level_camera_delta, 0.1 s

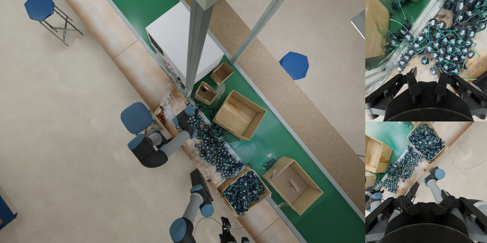R 218 830 -537, 0 100 0, -11 0 -99, 85. L 56 1399 148, 0 100 0, -19 0 -98, 56. Camera 1510, 0 100 5, 100 0 0

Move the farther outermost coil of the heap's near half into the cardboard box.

L507580507500500500501
